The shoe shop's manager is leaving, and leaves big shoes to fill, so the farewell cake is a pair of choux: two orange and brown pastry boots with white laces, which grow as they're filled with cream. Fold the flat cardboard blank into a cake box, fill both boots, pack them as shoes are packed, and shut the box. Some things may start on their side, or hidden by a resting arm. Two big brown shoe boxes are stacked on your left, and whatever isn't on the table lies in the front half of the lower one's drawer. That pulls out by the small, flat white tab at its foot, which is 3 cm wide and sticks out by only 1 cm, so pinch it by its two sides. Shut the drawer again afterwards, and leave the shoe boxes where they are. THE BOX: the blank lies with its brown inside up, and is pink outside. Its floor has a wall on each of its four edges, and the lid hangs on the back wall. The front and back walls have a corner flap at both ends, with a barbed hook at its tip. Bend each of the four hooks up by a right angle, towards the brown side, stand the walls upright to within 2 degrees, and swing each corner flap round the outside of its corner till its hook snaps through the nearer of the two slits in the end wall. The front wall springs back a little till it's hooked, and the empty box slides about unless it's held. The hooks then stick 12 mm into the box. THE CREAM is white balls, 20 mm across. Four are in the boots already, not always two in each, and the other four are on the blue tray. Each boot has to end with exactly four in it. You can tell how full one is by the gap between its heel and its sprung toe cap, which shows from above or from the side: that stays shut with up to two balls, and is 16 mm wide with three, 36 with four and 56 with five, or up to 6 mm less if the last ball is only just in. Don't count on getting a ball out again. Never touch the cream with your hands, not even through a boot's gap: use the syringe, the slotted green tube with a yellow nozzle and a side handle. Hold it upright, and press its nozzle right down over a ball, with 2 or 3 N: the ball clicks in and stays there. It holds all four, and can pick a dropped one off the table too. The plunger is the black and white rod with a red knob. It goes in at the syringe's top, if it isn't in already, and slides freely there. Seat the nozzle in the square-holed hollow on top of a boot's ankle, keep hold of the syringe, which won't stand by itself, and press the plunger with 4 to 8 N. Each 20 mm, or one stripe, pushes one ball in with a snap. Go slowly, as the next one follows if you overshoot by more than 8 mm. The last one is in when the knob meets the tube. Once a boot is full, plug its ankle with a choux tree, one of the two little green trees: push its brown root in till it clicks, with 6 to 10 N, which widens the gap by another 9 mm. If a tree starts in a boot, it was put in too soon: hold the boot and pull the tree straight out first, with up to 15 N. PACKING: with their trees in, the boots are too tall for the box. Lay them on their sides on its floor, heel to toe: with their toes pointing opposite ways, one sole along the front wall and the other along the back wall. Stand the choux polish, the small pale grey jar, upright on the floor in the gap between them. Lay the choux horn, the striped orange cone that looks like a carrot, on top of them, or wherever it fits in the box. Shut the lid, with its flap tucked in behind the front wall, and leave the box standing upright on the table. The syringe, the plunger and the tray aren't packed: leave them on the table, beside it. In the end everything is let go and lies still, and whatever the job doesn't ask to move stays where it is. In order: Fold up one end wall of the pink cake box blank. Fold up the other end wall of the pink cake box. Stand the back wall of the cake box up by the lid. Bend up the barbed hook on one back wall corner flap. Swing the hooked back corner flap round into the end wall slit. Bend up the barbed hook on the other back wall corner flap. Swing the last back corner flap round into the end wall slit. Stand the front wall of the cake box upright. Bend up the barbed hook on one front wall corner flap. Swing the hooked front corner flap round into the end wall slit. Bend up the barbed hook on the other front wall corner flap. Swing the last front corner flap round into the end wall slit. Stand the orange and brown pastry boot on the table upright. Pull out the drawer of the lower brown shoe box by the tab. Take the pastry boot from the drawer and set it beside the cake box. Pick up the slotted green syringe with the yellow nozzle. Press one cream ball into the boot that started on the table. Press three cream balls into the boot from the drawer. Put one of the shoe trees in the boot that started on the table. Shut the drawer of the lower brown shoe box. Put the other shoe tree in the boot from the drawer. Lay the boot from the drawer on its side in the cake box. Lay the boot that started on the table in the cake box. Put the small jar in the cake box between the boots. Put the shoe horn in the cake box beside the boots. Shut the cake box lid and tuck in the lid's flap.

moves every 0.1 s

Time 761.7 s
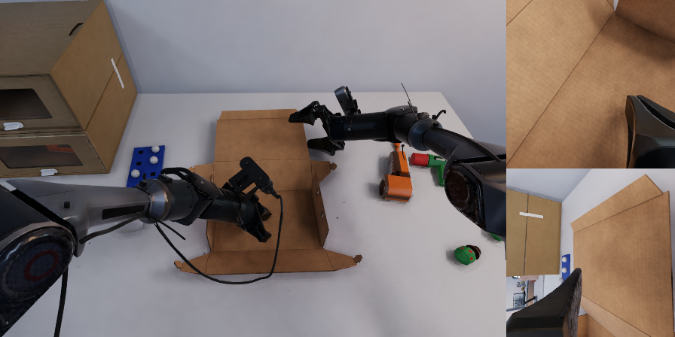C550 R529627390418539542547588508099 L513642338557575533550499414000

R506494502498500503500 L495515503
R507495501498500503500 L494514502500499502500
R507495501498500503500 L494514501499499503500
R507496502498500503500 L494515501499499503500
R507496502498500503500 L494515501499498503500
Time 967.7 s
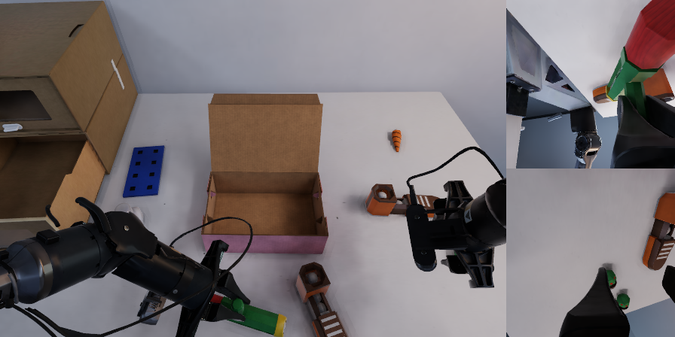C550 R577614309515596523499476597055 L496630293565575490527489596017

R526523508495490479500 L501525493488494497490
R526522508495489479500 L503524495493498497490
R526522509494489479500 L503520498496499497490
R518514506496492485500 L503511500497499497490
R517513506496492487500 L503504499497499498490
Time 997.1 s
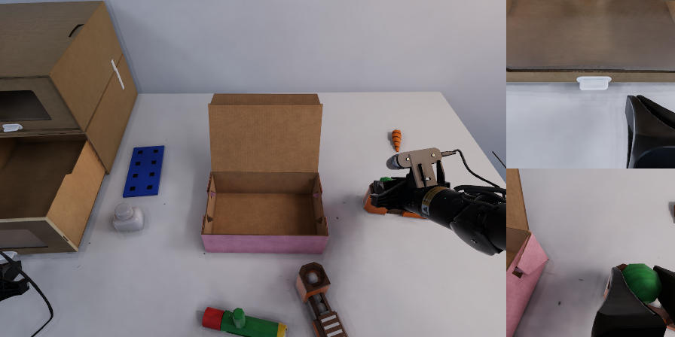C550 R566624346478559577597503526032 L392638317499565576600501500000

R500500500500500500490
hold
R500497501
R500496502
R500496502
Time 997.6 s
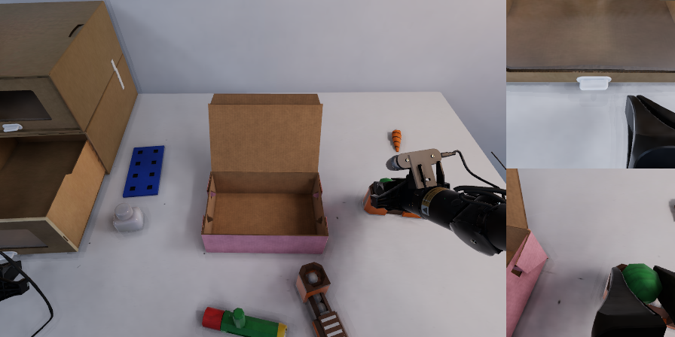C550 R566625345478560577597503526032 L392638317499565576600501500000

R500497501
R500499500500500500490
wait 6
R500495500
R500490500
R501486500
R502482502
R503477505
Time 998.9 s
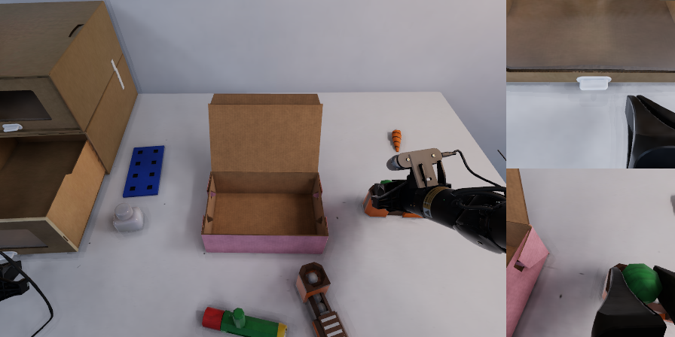C550 R567624344478563574597503526032 L392638317499565576600501500000

R504473508
R503474508504500501490
R501478507504500501490
R499482506504500501490
R499483506505500500490
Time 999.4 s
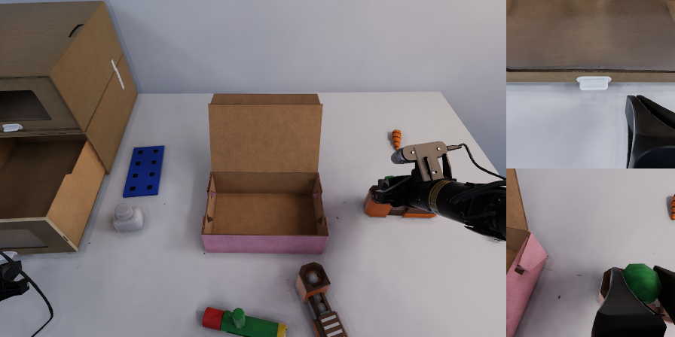C550 R568622345478564574597504525032 L392638317499565576600501500000

R499483507505500500490
R499483507505499500490
R498483506505499501490
R498483506505499501490
R498483506505500501490
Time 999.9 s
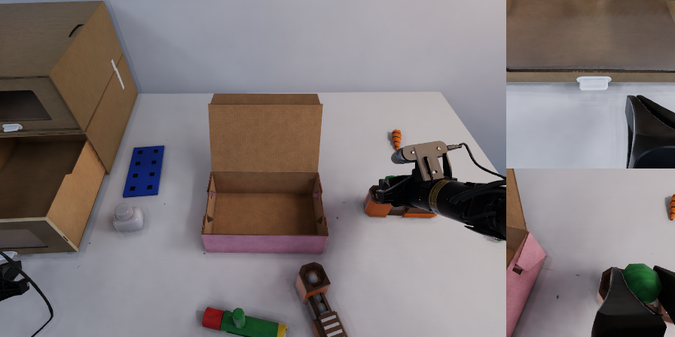C550 R568622345479564574597503525032 L392638317499565576600501500000

R498483506505500501490
R498483506505500501490
R498483506505499501490
R497483506505499501490
R496483507508500501490
R495482508510500501490
R494483508511500501490
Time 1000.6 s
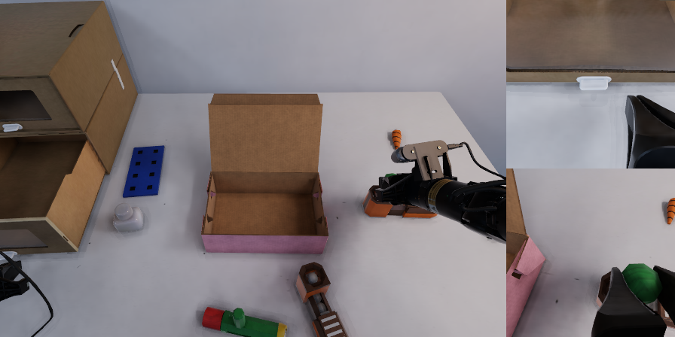C550 R568621346480562576597502524032 L392638317499565576600501500000

R493485507511500502490
R492485507511499502490
R492485508511499502490
R494487507509499502490
R495488506507499501490
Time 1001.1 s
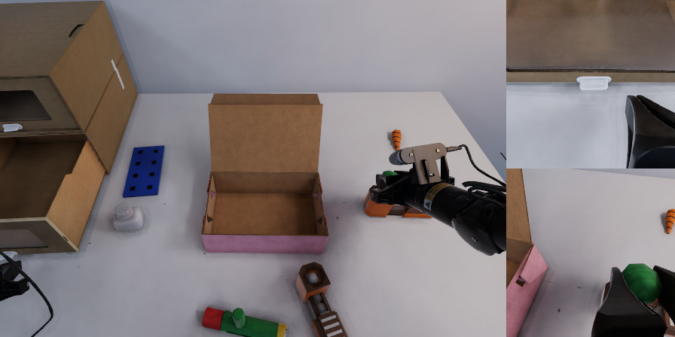C550 R566620346479556581597501524032 L392638317499565576600501500000

R496489505505499501490
R496490505505499501490
R497490505505500501490
R496490505504499501490
R497489505504499502490
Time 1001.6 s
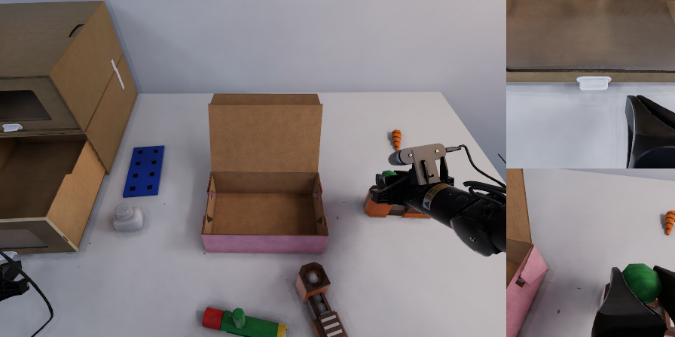C550 R566620346480555581597500524032 L392638317499565576600501500000

R497490504504500502490
R497490505504500502490
R497489505504499501490
R497489505504499501490
R497490505504499501490
R497490505504499501490
R497489505504499501490
R497489505504499501490
R497493504504499501490
R496497503503499502490
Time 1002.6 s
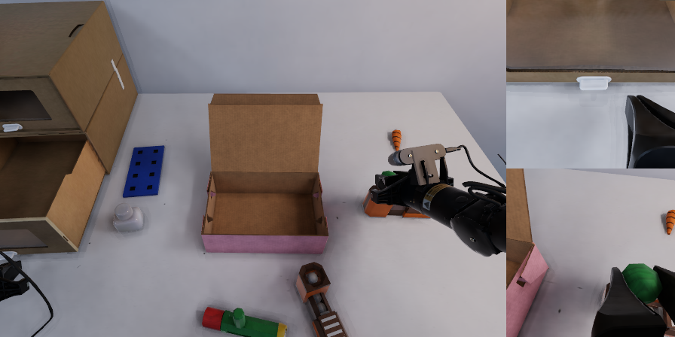C550 R566620346479555581597501525032 L392638317499565576600501500000

R496499503503498502490
R496500503503498502490
R496498504504499502490
R497496505504499501490
R498495505505499501490
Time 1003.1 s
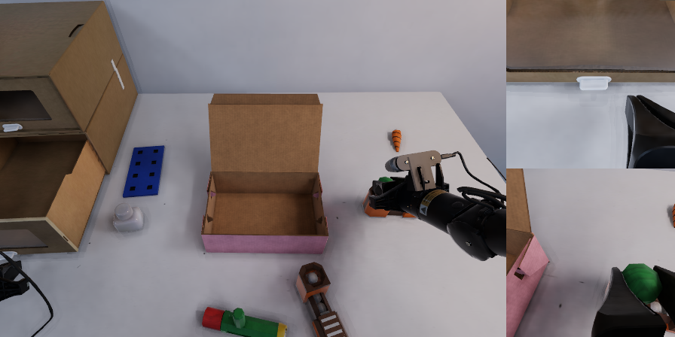C550 R566624345478556580597502526032 L392638317499565576600501500000

R497495505505499501490
R499502502502500500490
R500509499498500500490
R502521491493501498490
R504531483489501497490
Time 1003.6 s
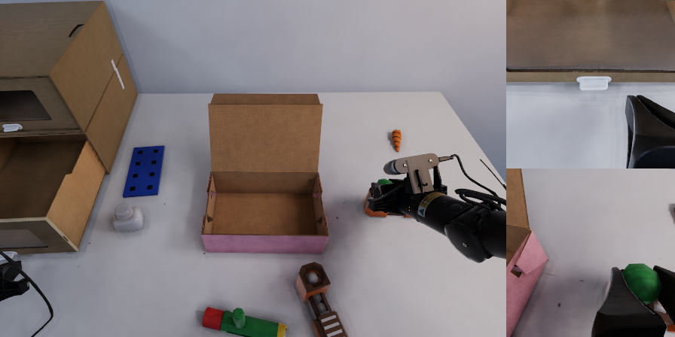C550 R566626345478557579597502526032 L392638317499565576600501500000

R506540475485501496490
R508550468481501495490
R508545471482501495490
R508542483484501495490
R508540494485501495490
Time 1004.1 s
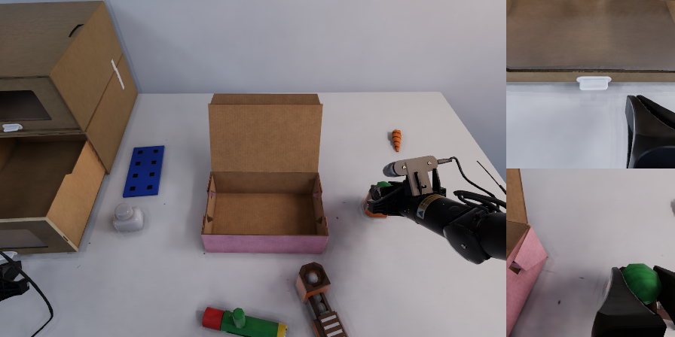C550 R565627346478557579597502526032 L392638317499565576600501500000

R505524495491501497490
R503509492496501499490
R500500500500500500490
R500500500
R500502499
R501503498
R501502499
R500501500
R500500500
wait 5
R500497501501500500490 L500506507
R499493502502500500490 L499511515
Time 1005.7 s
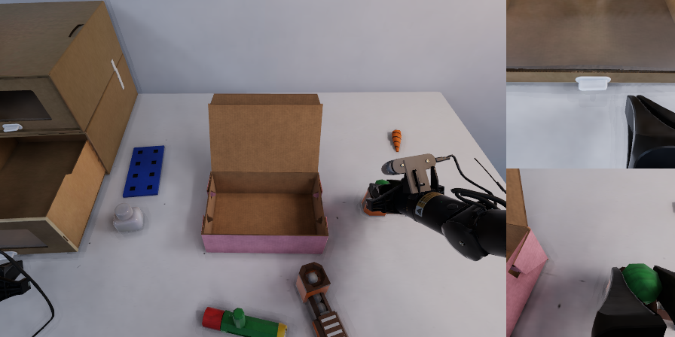C550 R565627346477557579596502526032 L393639318500565576600500500000

R499494501 L498509520
R499494501 L495504521
R500494501 L493500529
R500494501 L493499536
R500494501 L493498542
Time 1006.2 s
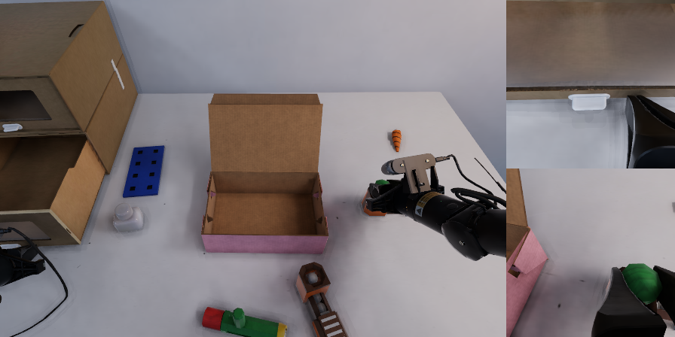C550 R565627346477557579596502526032 L393642329501566575600501498000

R499494501 L493497545501498501500
R500496500501500500525 L492497546
R501499500500500500525 L492497546501497500500
R502488490501500500515 L493497546501497500500
R503475481 L493496546
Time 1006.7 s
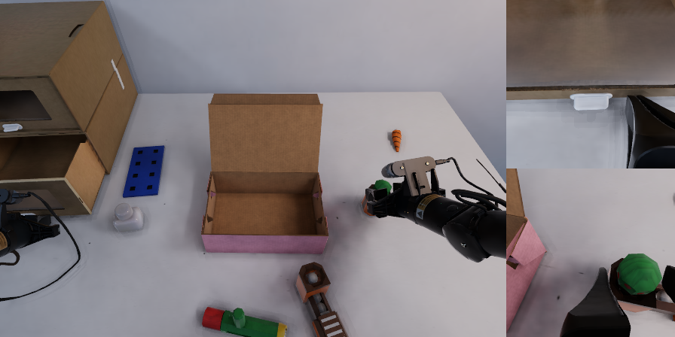C550 R566628343479561577597502526055 L392642347501566575600501498000

R504469480503499501500 L493496547
R504468484504499502500 L494496547
R503472490503499502500 L494496547
R501474492503499502500 L495496546
R501476493503499500500 L495496538
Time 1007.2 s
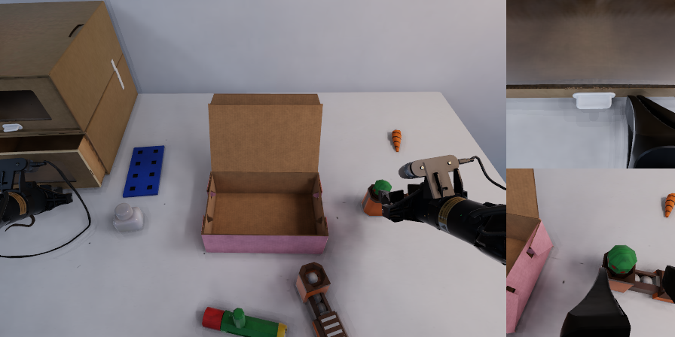C550 R568619337479561576597501526055 L390643365500565576600501499000

R502477495504499498500 L495496530
R505480496504498495500 L496496523
R507482497505497492500 L496496520
R510486498505496487500 L496496518
R512490499504496484500 L496496518
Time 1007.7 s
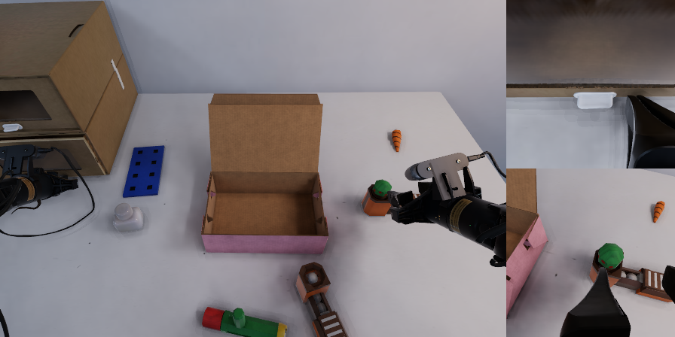C550 R571616334484562577595490528055 L390643374500566575600500499000

R514494499503495481500 L497496513
R514496499502494479500 L497496508
R514498499501493478500 L497495505
R514499498500493478500 L497495504
R514500497498493478500 L497495504
